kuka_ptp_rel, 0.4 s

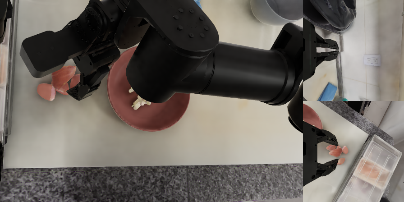R joints -53 -8 83 -99 22 57 76, 321 117 43, -11 21 -97, 89 47 0, 58. L joints 19 9 5 -138 8 40 -6, 487 231 188, 95 -13 -28, -14 -99 -2, 4. Camera 147 193 716, 17 -35 -92, -6 -94 34

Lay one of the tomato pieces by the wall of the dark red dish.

R: PTP_REL {A1 0.00, A2 -0.21, A3 -0.13, A4 -0.12, A5 -0.36, A6 -0.39, A7 -0.14}
R: GRIP(47.1)
L: GRIP(3.8)
